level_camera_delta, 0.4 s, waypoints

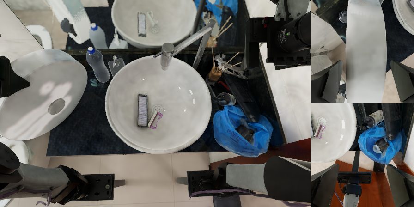R 270 383 261, -2 91 41, 100 0 4, 84. L -387 461 270, 41 69 59, 83 -1 -56, 86. Camera 811, 2 93 37, 100 -2 0

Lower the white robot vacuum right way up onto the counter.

R500500500500500500501 L502521504511505498501
